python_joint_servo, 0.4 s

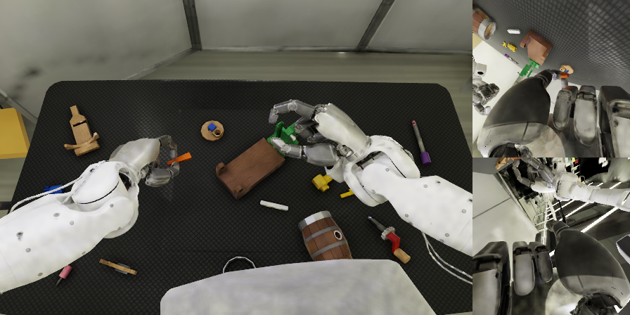R joints 71 -49 1 91 -63 -26 31, 472 -14 271, 1 98 -19, -89 -8 -46, 25, tips -39 -81 198, -37 -111 198, -18 -77 99, 1 -78 93, 19 -85 82. L joints 73 -64 -6 105 -77 -11 -31, 484 191 111, 20 -45 -87, 92 39 0, 7, tips -40 90 190, -41 105 192, -21 74 101, -1 77 95, 18 83 84. Camera 176 52 786, 42 0 -91, 1 -100 0
right.servo_j([1.232, -0.854, 0.023, 1.594, -1.092, -0.457, 0.535])
right.gripper.move(0.025)
right.move_thumb(-0.039, -0.081, 0.198)
right.move_index(-0.037, -0.111, 0.198)
right.move_middle(-0.018, -0.077, 0.099)
right.move_ring(0.001, -0.078, 0.093)
right.move_little(0.019, -0.085, 0.082)
left.servo_j([1.279, -1.123, -0.099, 1.841, -1.352, -0.193, -0.538])
left.gripper.move(0.007)
left.move_thumb(-0.040, 0.090, 0.190)
left.move_index(-0.041, 0.105, 0.192)
left.move_middle(-0.021, 0.074, 0.101)
left.move_ring(-0.001, 0.077, 0.095)
left.move_little(0.018, 0.083, 0.084)

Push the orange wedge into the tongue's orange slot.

right.servo_j([1.386, -0.942, -0.145, 1.626, -1.444, -0.671, 0.539])
right.gripper.move(0.027)
left.gripper.move(0.000)
left.move_thumb(-0.040, 0.090, 0.191)
left.move_index(-0.041, 0.105, 0.193)
